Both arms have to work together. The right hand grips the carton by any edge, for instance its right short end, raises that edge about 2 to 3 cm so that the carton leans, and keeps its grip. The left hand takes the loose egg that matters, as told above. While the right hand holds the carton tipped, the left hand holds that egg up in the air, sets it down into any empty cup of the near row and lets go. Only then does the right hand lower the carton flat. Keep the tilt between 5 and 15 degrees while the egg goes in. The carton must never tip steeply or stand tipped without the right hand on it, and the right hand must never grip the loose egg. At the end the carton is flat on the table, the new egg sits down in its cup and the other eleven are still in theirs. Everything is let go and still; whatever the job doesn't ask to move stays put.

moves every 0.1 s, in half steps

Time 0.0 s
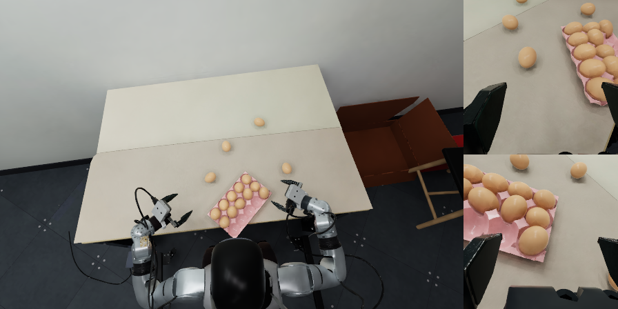C567 R541730310426548547547486587082e578714243 L457727300571533563568495427082e435720227

R498504496504492492460 L508504510498502504482
R496508492509484486460 L513508521496504506482
R495514488515472477460 L522516535491506512490
R491516484519464471472 L526524543489506514500
R491516482523460467485 L530528545487506515500
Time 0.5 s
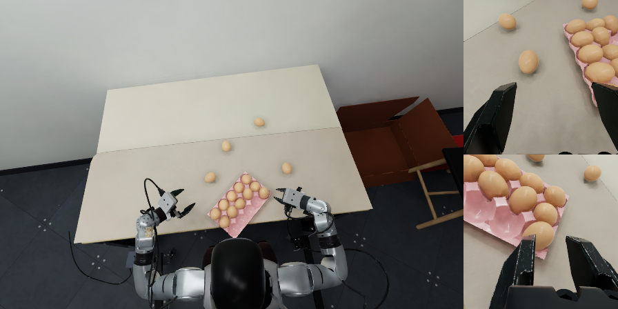C567 R540732308425553540530473592024e579713243 L461728306571539559565497424065e433719235

R491518482524460465495 L528530545485506515500
R491518482524460465500 L528530545485508517500
R491518482522460465500 L528532545485508517500
R491518482521460467500 L528534545485506517500
R493518482521460467500 L526532545485506517500
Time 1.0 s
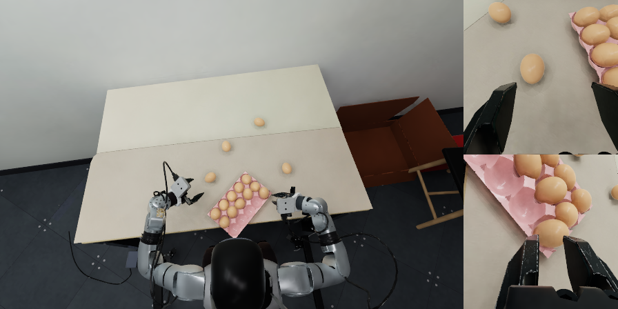C567 R537736304430566528493454589021e580711245 L469733317569552550560498420065e435716250

R493518482523460467500 L528530545487506517500
R493518482524460465500 L526530545487508517500
R493518482522460465500 L526528545487508517500
R491518482522458465500 L522526543487506517500
R491518482521460467500 L516522535491504516500
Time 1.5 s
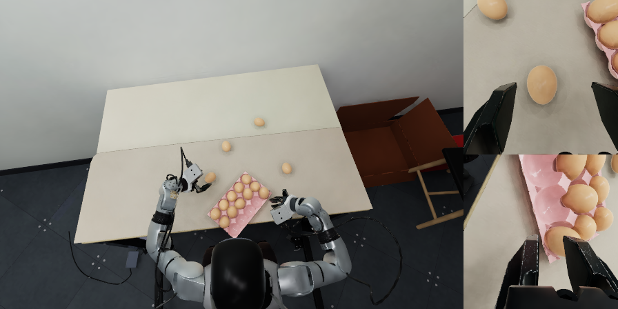C567 R536739300440577522460447575021e580709248 L475737327566562542556498417065e440714263

R491516482521462469500 L513516527493504512500
R495512486517468475500 L507506516498504508500
R495510488513476479500 L504496510
R498506494507486488500 L502492506
R498502496504492494500 L504488506
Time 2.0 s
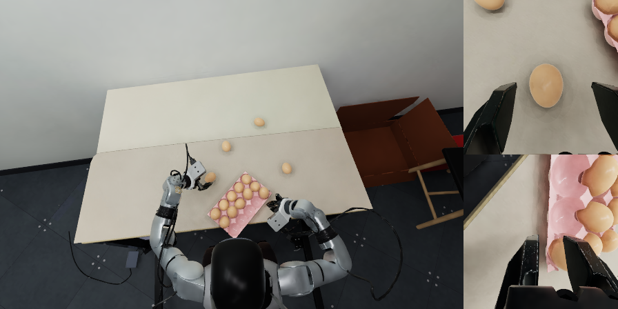C567 R534742297449584519437448558021e580708249 L476741329563568538555497416065e443712267

L504486508
L504486508
L504490506
L502494502
hold
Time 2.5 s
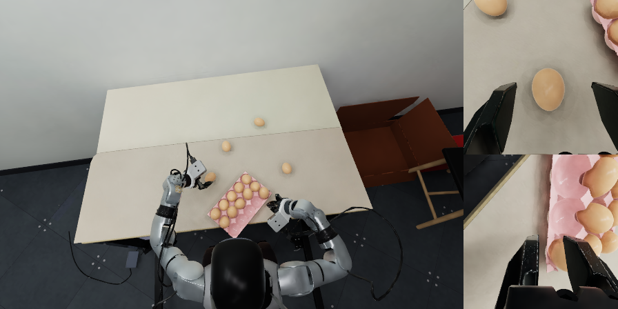C567 R534742297449584519436449557021e580709249 L476740330563567539554498416065e443712267

hold
R492512504 L502512504500500500495
R484526507 L504528506500500500495
R477538511 L504544508
R477542511 L504552508
R479542511 L506556506
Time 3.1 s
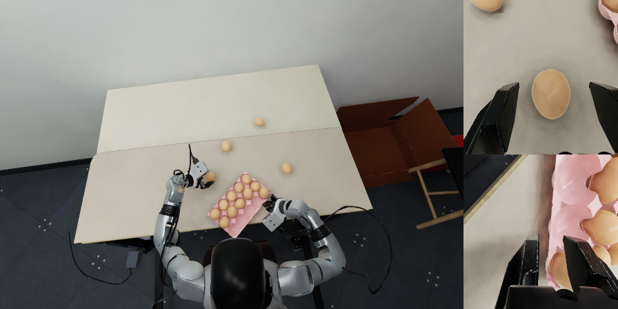C567 R531748299450584518435449556021e577712251 L478746331564567539553498415060e445714268

R480538509 L506552506
R484530507 L504542504
R488522505 L502532502
R492512504500500500494 L500520498498498500494
R494504502500500502494 L500512498498498500494
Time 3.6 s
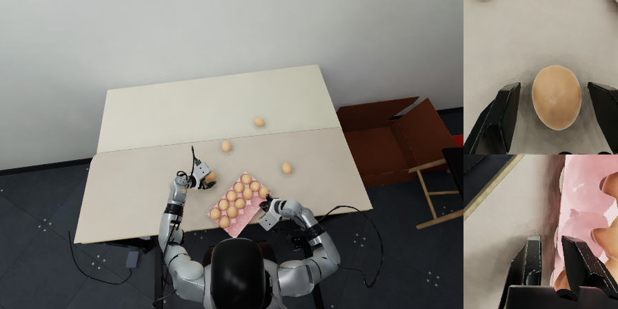C567 R528754300451585518434450556017e575715252 L479752333563567539554498416057e448716269

R494500502500500502490 L500508496500500500488
R496500502500502502492 L500506496498500500488
R496500502500502502494 L500506496498500500488
R498502500500502502495 L500506496498500500488
L500506498498500500488
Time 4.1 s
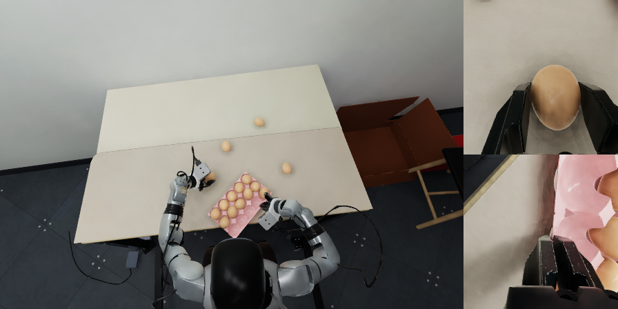C567 R528753300450584519435449556003e575715252 L479752332563567539554498416039e448716269

L500506498498500500490
L500504498498500500494
R498502498500500500504 L500504498498498500494
R498494498494500494500 L502486492498504500494
R498486500489500487500 L505466488500508500504
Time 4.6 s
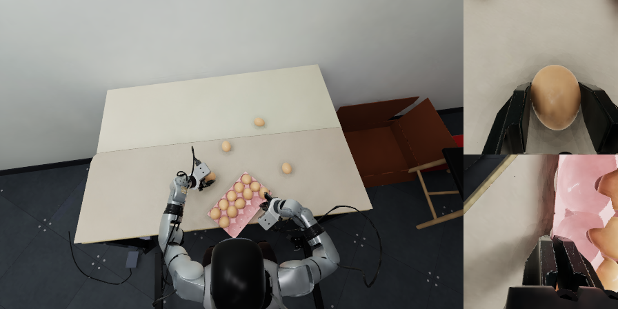C567 R527753300451585518434450557003e574715253 L479752332563568538554498416039e447716268

R496478500483498481500 L518440457502524500500
R494472502479498479500 L533422431504536498500
R494474500481500481500 L546426406504544496500
R496478500483500483500 L553436396504544496500
R498486498490500490500e505468528 L553448390506546496500
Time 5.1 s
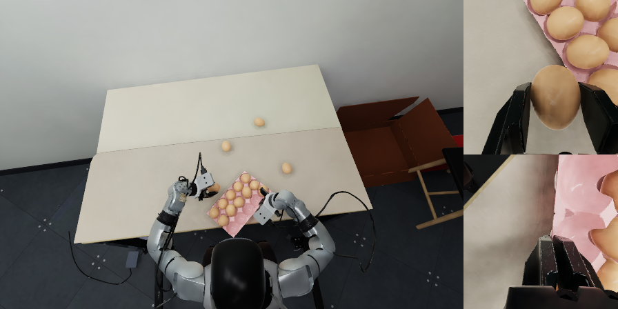C567 R527749301464593507428468562003e572713261 L486740315570568521530498405039e440714262

R498492498494498494500e511466521 L553456388506546496500
R498496498 L551466386506546494500
R492496500 L551472384506544494500
R496494502 L547478390506542496500
R498492504 L545482394506540498500
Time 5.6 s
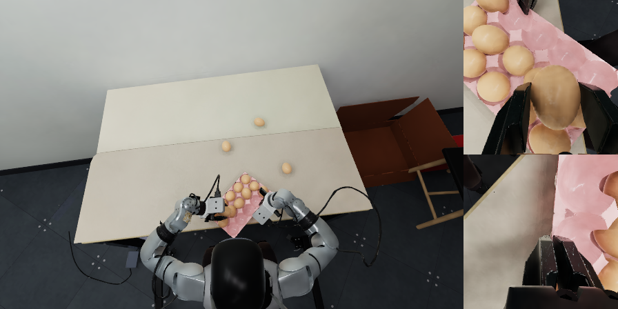C567 R527749300467594504427472563003e573709263 L497735290575566499497501400039e436714256

R498492504e510478506 L534490415504532498500
R498494504e510476508 L525498431502526498500
R496496502 L514500463500514498500
R494500500 L507500482500508500500
L500498494
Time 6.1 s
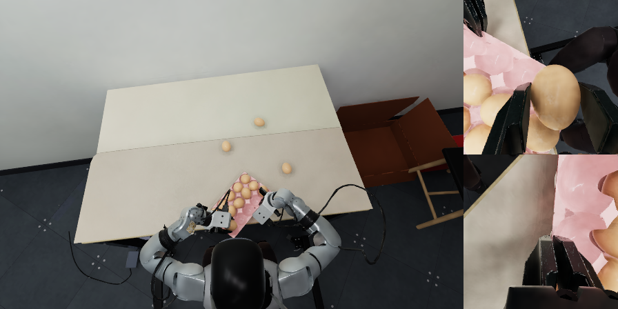C567 R527748300466594504427471562003e574707264 L501734279574566489483502401039e436715255

L500498498
hold
hold
hold
hold
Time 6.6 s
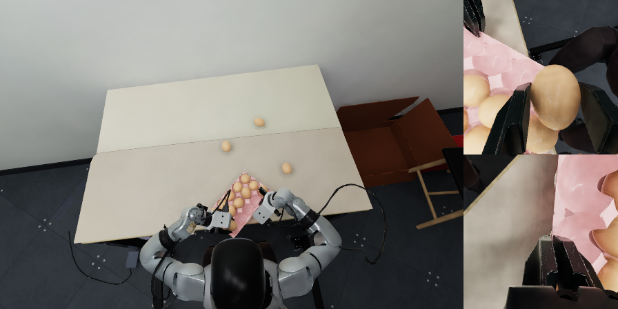C567 R527748300466594504427471562003e574706264 L501734279574566488483502402039e436715255

hold
hold
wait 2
L504512498
L506524496
L508538494
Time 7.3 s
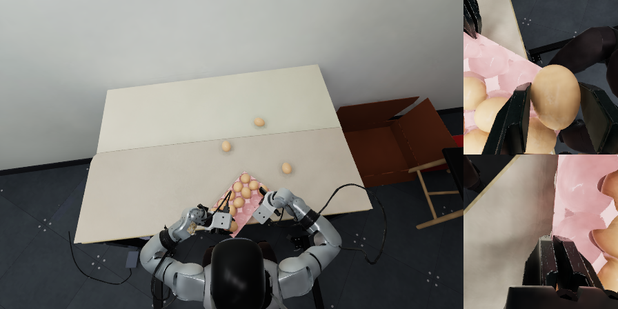C567 R527748300466594504427471562003e574706264 L502736278575565488482502402039e436716254

L508546496
L508544496
L506542496
L504530496
L504520496
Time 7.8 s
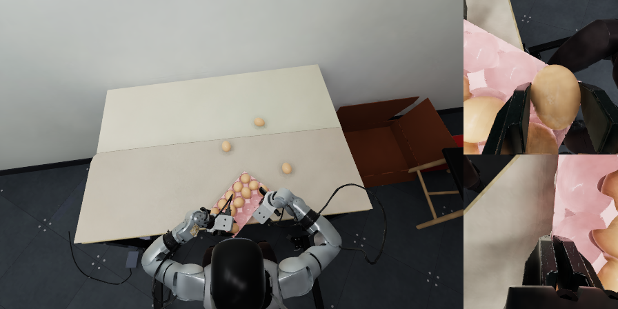C567 R527748300466594504427471562003e574706264 L503744278574566488482502402039e437718252

L502512496500500500514
L502508496500498500512
L500506496500498500507
L500504498
L500504496
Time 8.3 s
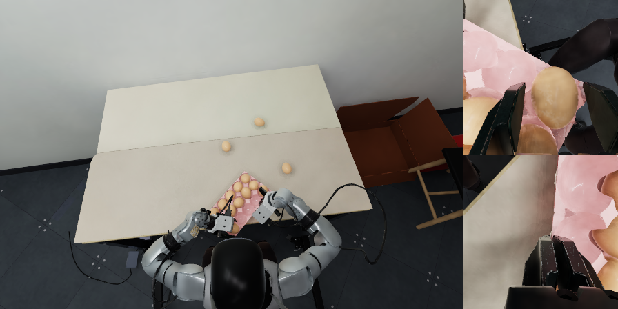C567 R527748300466594504427471562003e574706264 L503744278575565489483503402050e437719251

L500504498
hold
hold
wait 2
R502508498506500508500 L494488500
R502516496513500515500 L486476499
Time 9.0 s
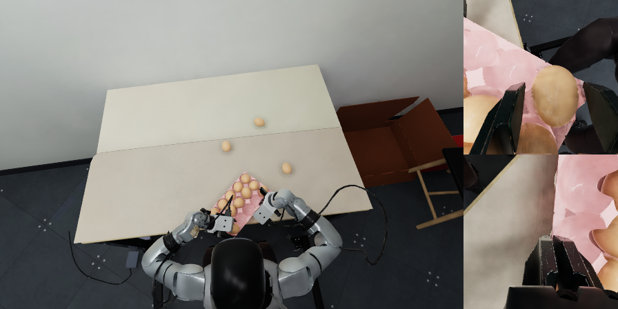C567 R527749300464593506428468562003e575707263 L503744278574566489483503401050e436718251

R502522496519500521500 L474458503
R502522498521500523500 L468446507
R500516500519498519500 L464442508
R500512504515498515500 L464440508
R498506504512498511500 L466448508
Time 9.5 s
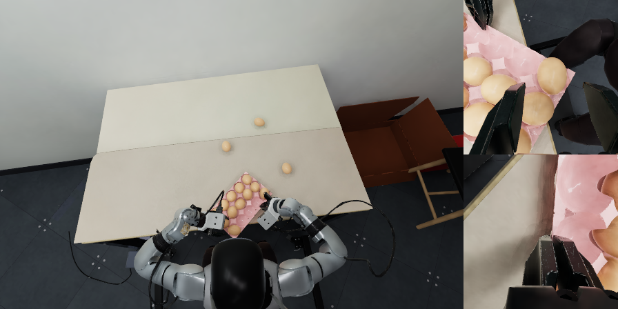C567 R528753300452586517434452557003e578708256 L495734278574566489483502401050e432713250

R500504502506500506500 L472454507
R502502498502500502520 L484470507
R502502498502500500520 L492484506
R512490493500500500512 L498492506
R519476489 L498494506e494484502
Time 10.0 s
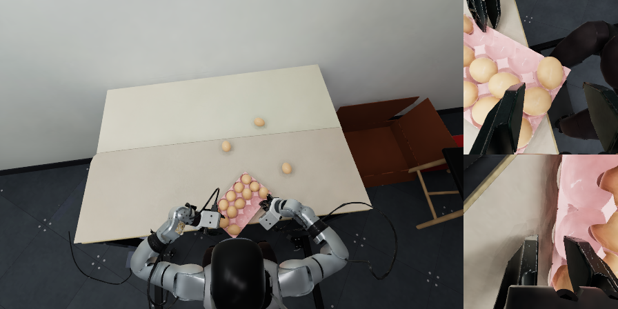C567 R529752300450585520435449556022e579707255 L492730279575566489483503402050e431710250

R519462487 L498496504e494482502
R515462485 L498496504
R515468485 L500496502
R511474486
R506484490
